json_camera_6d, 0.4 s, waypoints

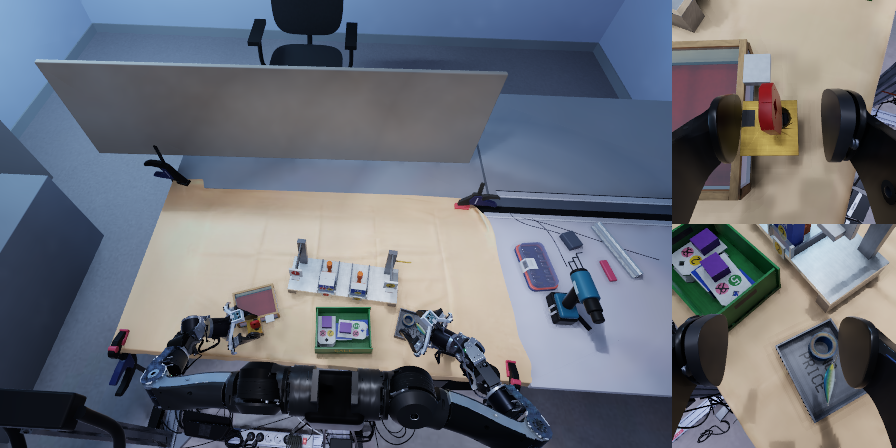R 224 292 1117, -61 -22 77, 71 -58 40, 75. L -256 325 1204, 81 11 57, 27 80 -53, 55. Camera 1255, 1 -55 -83
{"right": {"position": [0.224, 0.292, 1.117], "rotation": [-0.361, -0.783, -0.506, 0.709, -0.583, 0.396], "gripper": 0.075}, "left": {"position": [-0.256, 0.325, 1.204], "rotation": [0.513, -0.590, -0.623, 0.271, 0.800, -0.535], "gripper": 0.055}}

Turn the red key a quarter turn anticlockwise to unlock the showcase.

{"right": {"position": [0.224, 0.292, 1.117], "rotation": [-0.362, -0.783, -0.506, 0.709, -0.583, 0.397], "gripper": 0.076}, "left": {"position": [-0.259, 0.323, 1.204], "rotation": [0.514, -0.592, -0.621, 0.278, 0.800, -0.532], "gripper": 0.013}}
